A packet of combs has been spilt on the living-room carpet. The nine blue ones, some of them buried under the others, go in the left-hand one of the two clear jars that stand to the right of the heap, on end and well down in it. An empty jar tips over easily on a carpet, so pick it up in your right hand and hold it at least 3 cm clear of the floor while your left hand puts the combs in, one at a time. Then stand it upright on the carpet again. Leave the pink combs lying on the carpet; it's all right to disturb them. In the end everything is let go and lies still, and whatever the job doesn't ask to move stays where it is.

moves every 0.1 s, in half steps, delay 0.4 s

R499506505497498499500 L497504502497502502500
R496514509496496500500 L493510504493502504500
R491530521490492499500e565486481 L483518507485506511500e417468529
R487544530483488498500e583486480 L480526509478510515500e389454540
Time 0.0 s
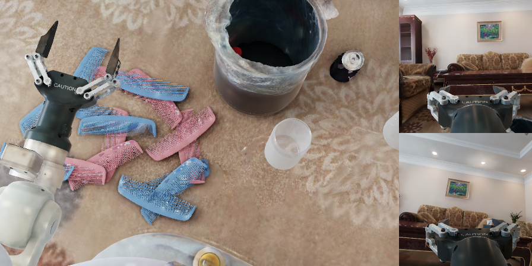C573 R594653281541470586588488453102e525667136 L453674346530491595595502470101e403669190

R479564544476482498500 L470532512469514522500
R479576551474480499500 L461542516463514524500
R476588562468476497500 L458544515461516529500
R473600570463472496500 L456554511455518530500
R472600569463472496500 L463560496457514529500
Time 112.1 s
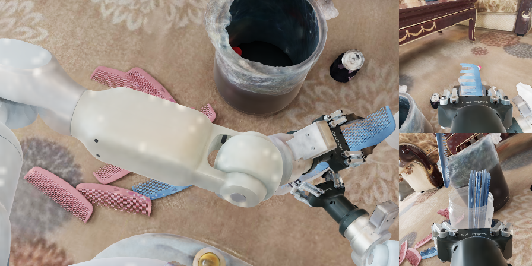C573 R548767314448539576582548531086e566692183 L571713316577556532535505406051e429665317

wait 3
L496510498
L491520496
L474548494
L463568496500500500490
L448594493
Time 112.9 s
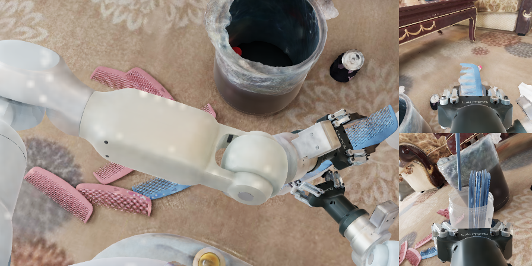C573 R548767314448539576582548531086e566692183 L573715317577555532535505406051e430666316

L443604493
L445600492
L453588490e468526468
L467560494e475522473
L476544498
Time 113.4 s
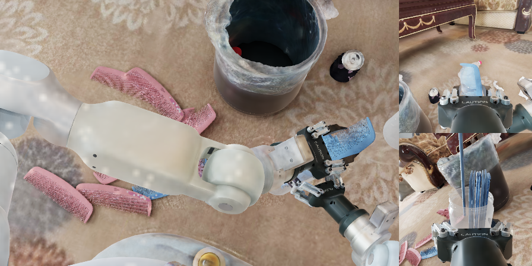C573 R548767314448539576582548531086e566692183 L566729316578553532535505406051e425669313

L491518500500500500516
L494512501500500500515
L497504502500500500513
L495502503500498500505
L497502502
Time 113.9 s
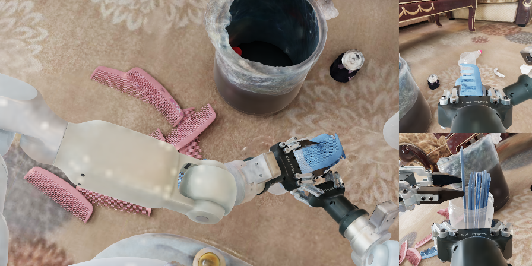C573 R548767314448539576582548531086e566692183 L557745314578554531535505406052e419673308

hold
hold
hold
hold
hold
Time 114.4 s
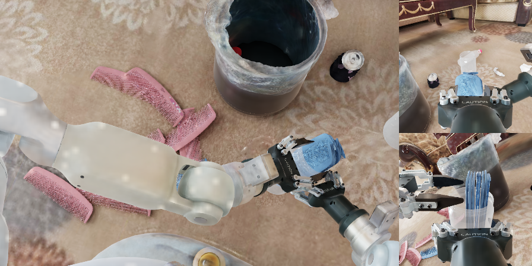C573 R548767314448539576582548531086e566692183 L557746313578554532535504406065e418673308

hold
L496494500
L492490498
L477472488498504501500
L463456480499508503500
L451460479497522506500
L447472472494534510500
L440496493496546516500
L445514492495558519500
L441524510498558520500e482436529
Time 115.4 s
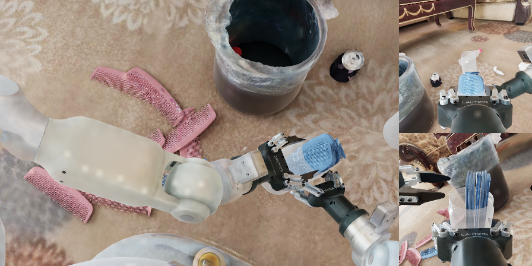C573 R548767314448539576582548531086e566692183 L550741312578556528531505405065e412668309

L440530511498556522500e500452525
L441532510503556521500
L444532511509558520500
L445534508511558519500
L444534507511560519500
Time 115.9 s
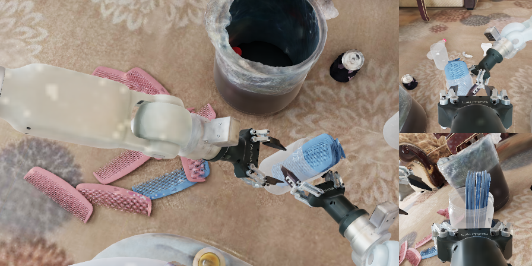C573 R548767314448539576582548531086e566692183 L535743308570569483477500403065e404649318

L444536507514558517500
L444536507516558516500e549492518
L441538501515560514500e545500514
L448538502518558511500
L446540503519558510500
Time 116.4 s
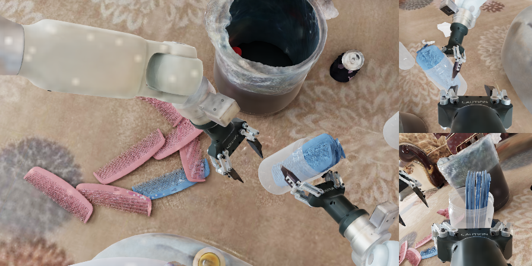C573 R548767314448539576582548531086e566692183 L523750309544581461433500426065e412641325

L443540498518560508500
L443542500519560505500
L442544499519560505500
L442546496519560501500
L447546491519560496500e502512496
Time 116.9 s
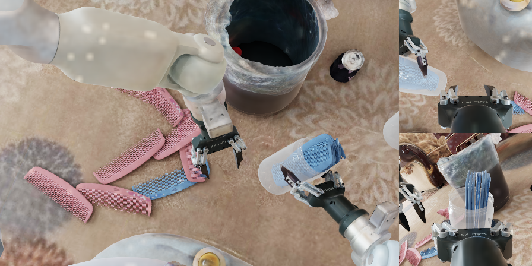C573 R548767314448539576582548531086e566692183 L509759309512591460404500472065e424639329

L442548492519560496500e493516495
L444548486518560495500
L442548487517560493500
L439550486514560492500
L439552486513560490500
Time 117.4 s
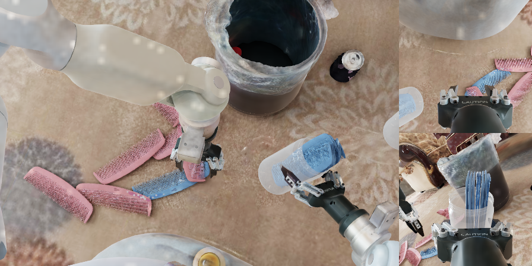C573 R548767314448539576582548531086e566692183 L496771310494597478404500527065e429639330

L439554486511560487500
L439554486509554488500e468516488
L439554491510548490500e470518487
L453550490507534492500
L457548493502520496500
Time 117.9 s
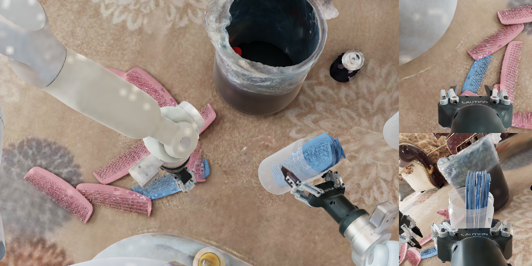C573 R548767314448539576582548531086e566692183 L483784308497600498434500575065e426641329

L475534500502508499500
L484522500
L498510501
L500504500
hold
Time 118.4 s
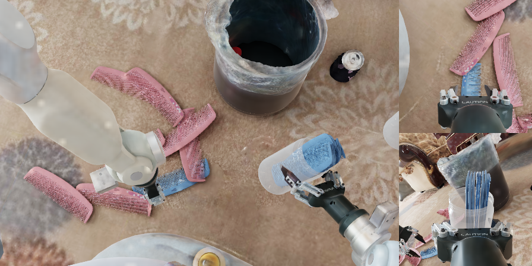C573 R548767314448539576582548531086e566692183 L470797305505600504461498592065e421645327

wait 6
L496506498
L495512496
L496510498
L497510499
L497512499
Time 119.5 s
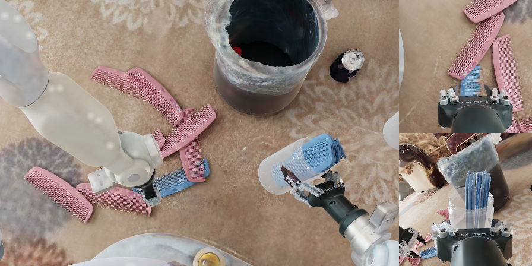C573 R548767314448539576582548531086e566692183 L470798305505600504461498592065e422647326

L496508498
L499508498
L500510500
L502508499
L501506502
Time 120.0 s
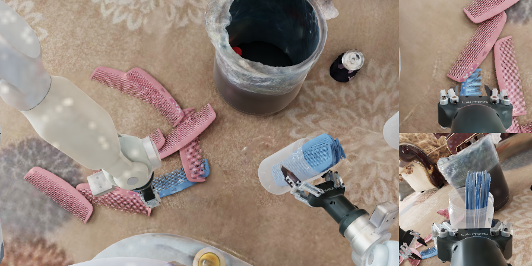C573 R548767314448539576582548531086e566692183 L469801305505600504461498592065e422649325

L503506501
L503506501
L500500500
hold
L500498500
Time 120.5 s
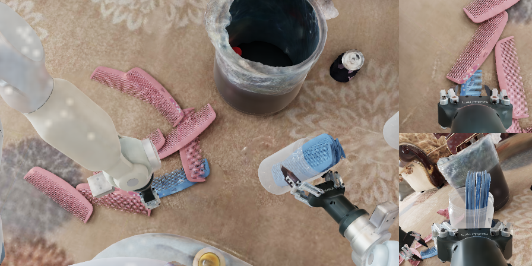C573 R548767314448539576582548531086e566692183 L469803305505600504461498592065e423650325

hold
L500498500500500500460
L500496500500500500460
L497496506501500502460
L496496505501500502460
L499496503500500500460
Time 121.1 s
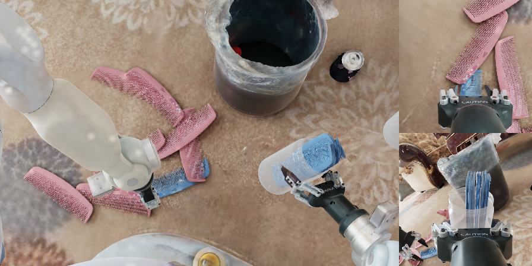C573 R548767314448539576582548531086e566692183 L469803304505600504462498592062e423650325

L499496503500500500460
hold
hold
hold
L500490500
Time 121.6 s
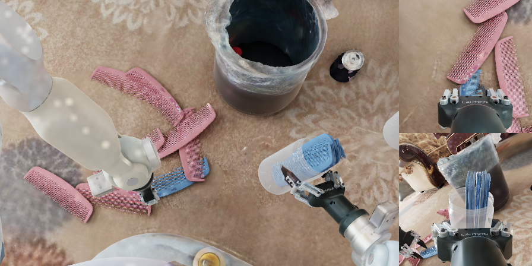C573 R548767314448539576582548531086e566692183 L469802305505600504461498592049e422649325

L500482500
L497460502
L490442503
L470444512
L453454518
L426470528
L418482533
L416486539500496500490e433468479
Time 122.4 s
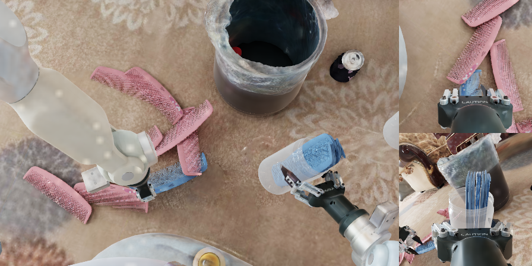C573 R548767314448539576582548531086e566692183 L466792306505600504462498592049e416641326

L423484539e436470477
L463466532499480505490
L501452522493466508490
L563430510491454508490
L585418504491444512490
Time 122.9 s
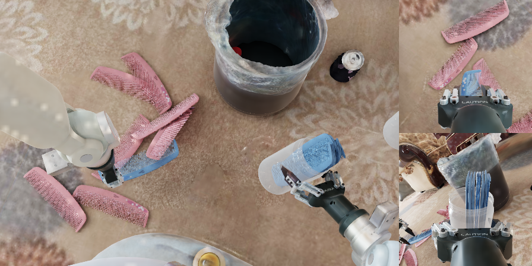C573 R548767314448539576582548531086e566692183 L448787313505600503461499592049e404632325

L609410498488442511490
L607412499487442510490
L603416503486442508490
L601420504485442506490
L599422508484440504490
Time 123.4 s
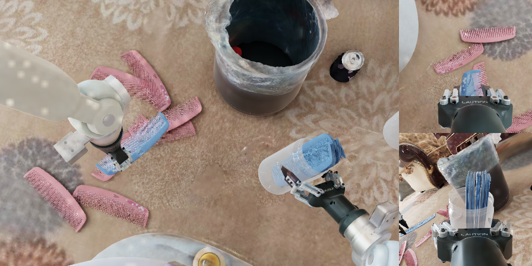C573 R548767314448539576582548531086e566692183 L457769316493599493423499564049e401626325

L597422509486440503490
L595424508485440502490
L597426505484438500490e505506501
L595432506482438497490e494514497
L597436500482438492490
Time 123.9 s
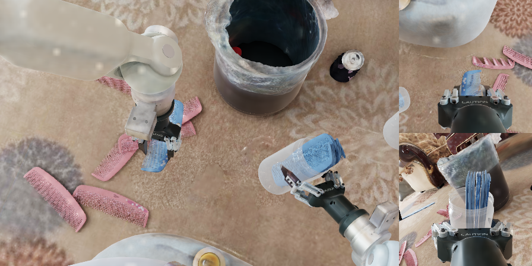C573 R548767314448539576582548531086e566692183 L479751316494596474402499519049e409623328

L592438503483438494490
L595438501483440491490
L596440498484440488490
L594444495486438487490e472532484
L593448493488440484490e470540480
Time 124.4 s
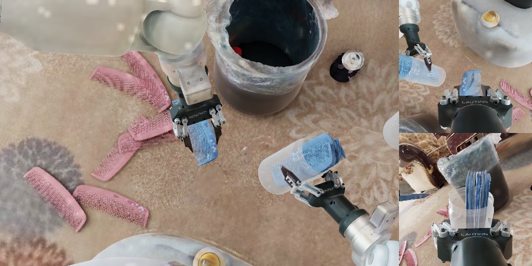C573 R548767314448539576582548531086e566692183 L503733316515591461407499462049e410623329

L594446490487440482490
L592448491489440481490
L594448490494440481490
L591454485498442480490
L593452481502444478490
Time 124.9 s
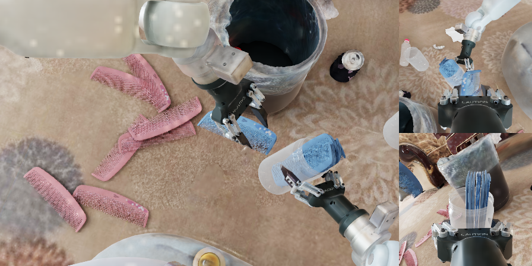C573 R548767314448539576582548531086e566692183 L526719317547582468444500417049e405629326

L592456480504444479490e557576495
L593456481507444480490e590582497
L592472487507450480490
L590488488507458480490e609578486
L573522502503476485490e581538493
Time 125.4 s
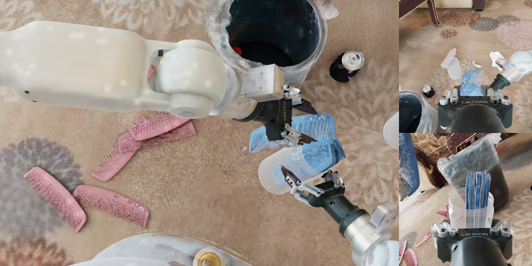C573 R548767314448539576582548531086e566692183 L549708317571571501498504400049e408645322

L558546517503490489490
L535546526504496495490
L521534513501500497490
L509514508
L502508503e506492506
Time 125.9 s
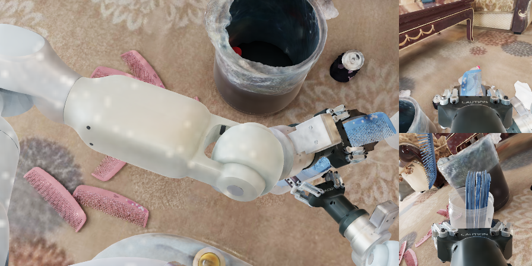C573 R548767314448539576582548531086e566692183 L571706317577556532534507406049e429661320

Le506492506
hold
hold
hold
L500508500
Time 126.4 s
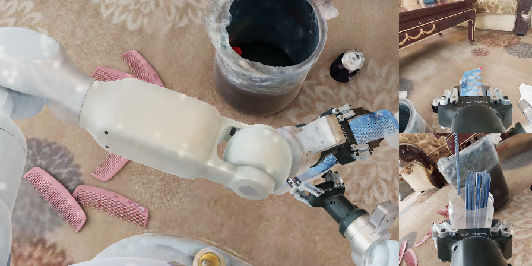C573 R548767314448539576582548531086e566692183 L573710318577555532534507406049e432662320

L497516499499504498490
L483540494
L470558496
L460578486
L453586483
L446596482
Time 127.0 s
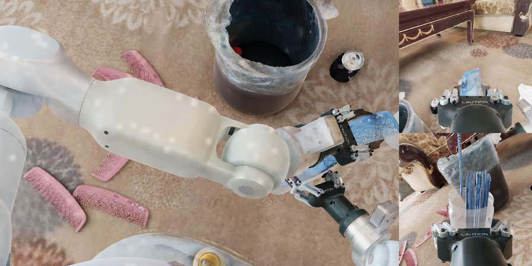C573 R548767314448539576582548531086e566692183 L573713319579554531532507406049e430662319

L446596482
L453584486e464526470
L458574487e468524472
L471548494
L480534498
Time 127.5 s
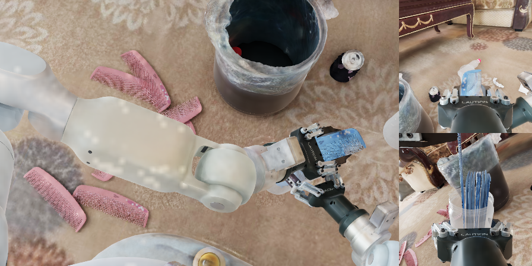C573 R548767314448539576582548531086e566692183 L563731315579554531532507406049e424666315

L490516499498502501518
L494512497498502501518
L497504502500500500515
L497502499500500500505
hold
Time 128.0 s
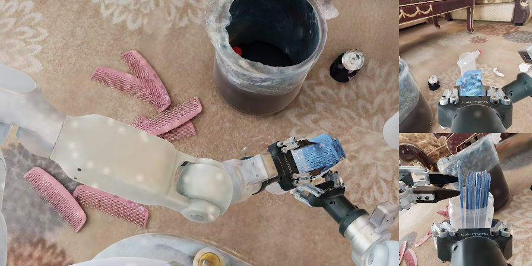C573 R548767314448539576582548531086e566692183 L556744313578554530532506405049e419670311

hold
hold
hold
hold
hold
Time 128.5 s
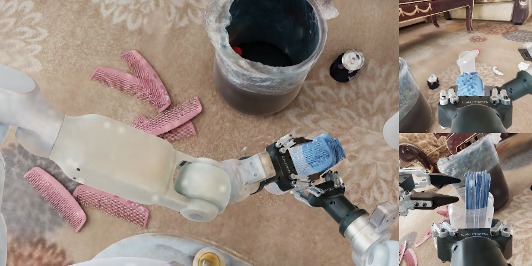C573 R548767314448539576582548531086e566692183 L555745313578555530532506405065e418670311

L496496498
L491492496
L475470489
L460452482
R498502504502500496490 L440432467
R498506508504498491490 L424420460
R495514519505496481490 L416424454
R496518530507494473490 L416430454e410458471
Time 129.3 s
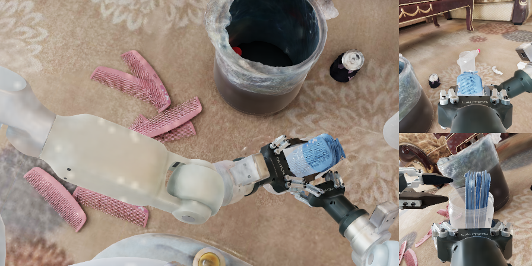C573 R548767314448539576582548531086e566692183 L550740311578555530532506405065e411666310

R494518533511494471490 L437452462e430470471
R494520533510494469490 L460468474
R493522532510492469490 L485482490
R495518535510492469490 L495496499
R497522532509494472490
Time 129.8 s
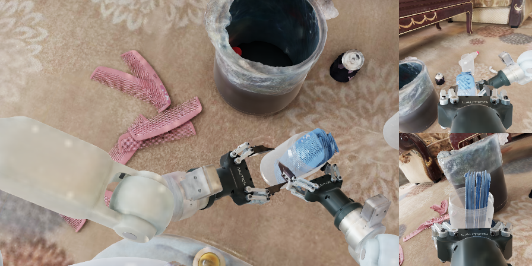C573 R548770320454543577588530536086e566693186 L530725302578555530532506405065e394657308

R495524528508494474490
R496532516504496484490
R498534508502500492490
R501530502
R500522500
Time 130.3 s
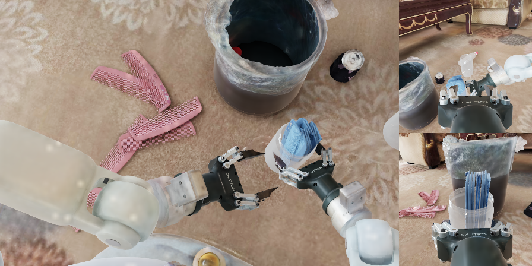C573 R547776327461548579590504543086e566694191 L528722301578555530532506405065e390655306

R501510502
R501504502
hold
hold
hold
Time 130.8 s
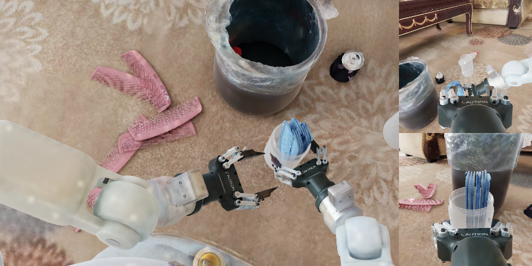C573 R546782329463549579590498543086e565695196 L528722301578555530532506405065e390655306

hold
R500502500
R499504498
R499506498
R500508500
R500506500
R502506499
R500506500
R500506500
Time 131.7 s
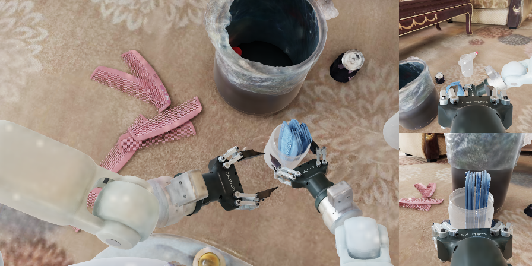C573 R546783329463549579590498543086e564695196 L528722301578555530532506405065e390655306

R500506500e510496506
R500506500e512496505
R501508497
R502510496
R503512494
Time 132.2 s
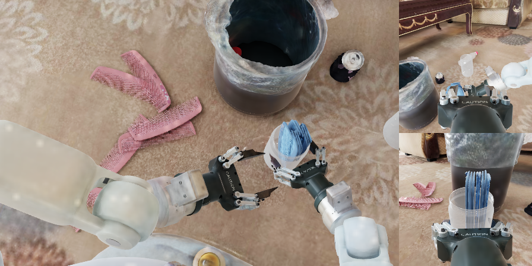C573 R546784329463549579590498543086e564695197 L528722301578555530532506405065e390655306

R500500500500500500490
hold
hold
hold
R500502500500500500516
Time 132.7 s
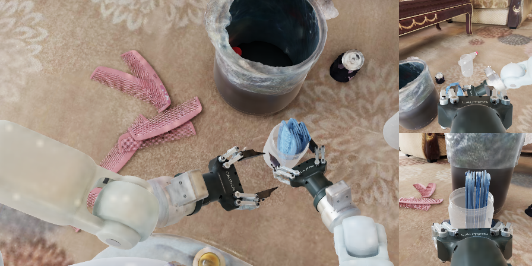C573 R546784330463548580590498543086e565695198 L528722301578555530532506405065e390655306

R500502500500500500516
R502502499500500500514
R501504497500500500505
R501504497
hold
hold
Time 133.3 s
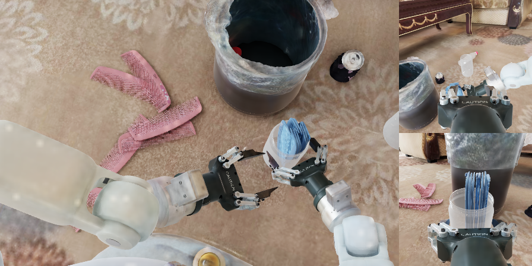C573 R546784330463547580590498543098e565695199 L528722301578555530532506405065e390655306

R501496495
R505492488
R514486471
R519480461
R526472448
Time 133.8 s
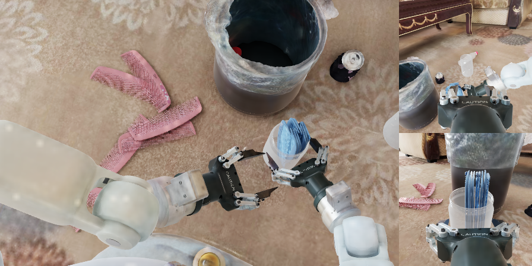C573 R546784330463547580590497543101e566695198 L528722301578555530532506405065e390655306

R527464443
R531462437
R530460435
R521468451
R513478467
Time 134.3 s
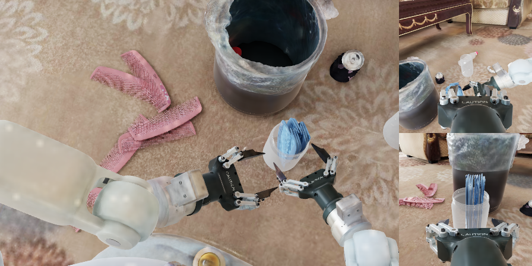C573 R550779321463547580590498543101e569692189 L528722301578555530532506405065e390655306

R504488486
R503496494
hold
hold
hold
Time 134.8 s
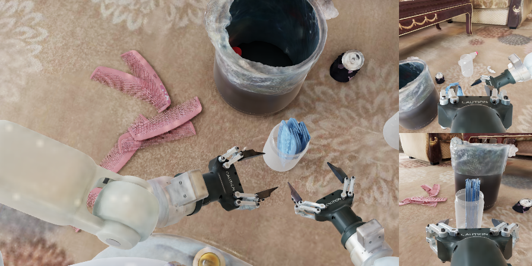C573 R556772309463547580590497543101e574687176 L528722301578555530532506405065e390655306

hold
hold
hold
hold
hold
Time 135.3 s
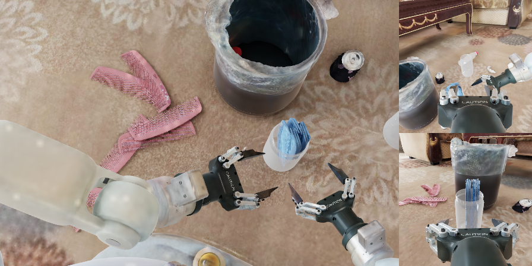C573 R556772309463547580590497543101e574686175 L528722301578555530532506405065e390655306

hold
hold
hold
hold
hold
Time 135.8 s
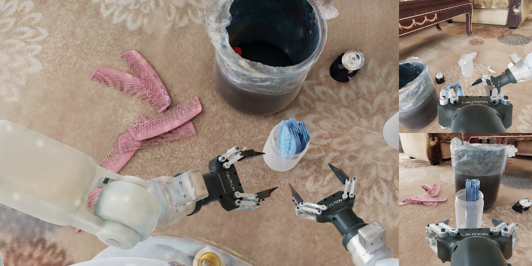C573 R556772309463547580590497543101e574686175 L528722301578555530532506405065e390655306

hold
hold
hold
hold
hold
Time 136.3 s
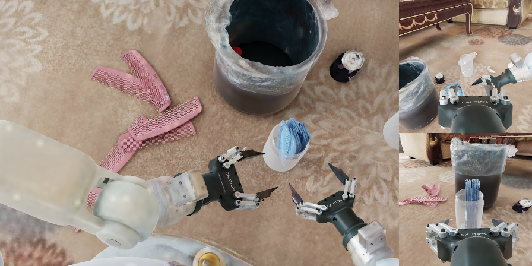C573 R556772309463547580590497543101e574686175 L528722301578555530532506405065e390655306

done
